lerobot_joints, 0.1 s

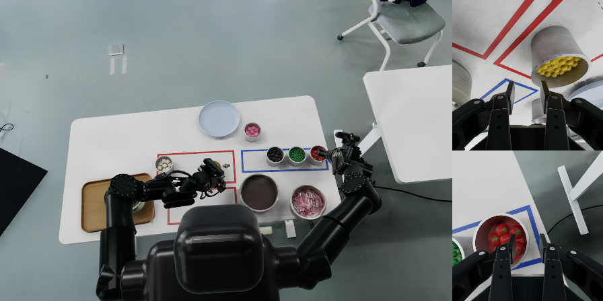R joints 68 -43 -34 38 -38 29 7, 456 -502 64, 41 -4 -91, -33 -94 -11, 35. L joints -77 3 15 -79 71 -19 27, 394 -27 89, 43 -38 -82, 76 65 10, 35. Camera -36 -47 1313, 40 -1 -91, -7 -100 -2
{"right_j1.pos": 68.2, "right_j2.pos": -43.5, "right_j3.pos": -33.8, "right_j4.pos": 38.3, "right_j5.pos": -37.5, "right_j6.pos": 28.7, "right_j7.pos": 7.5, "right_grip.pos": 40, "left_j1.pos": -77.5, "left_j2.pos": 3.1, "left_j3.pos": 15.4, "left_j4.pos": -79.1, "left_j5.pos": 71.3, "left_j6.pos": -18.9, "left_j7.pos": 27.4, "left_grip.pos": 39}

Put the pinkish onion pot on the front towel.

{"right_j1.pos": 68.2, "right_j2.pos": -43.5, "right_j3.pos": -33.8, "right_j4.pos": 38.3, "right_j5.pos": -37.5, "right_j6.pos": 28.7, "right_j7.pos": 7.5, "right_grip.pos": 41, "left_j1.pos": -80.0, "left_j2.pos": 9.8, "left_j3.pos": 13.9, "left_j4.pos": -86.4, "left_j5.pos": 67.9, "left_j6.pos": -20.0, "left_j7.pos": 29.9, "left_grip.pos": 53}
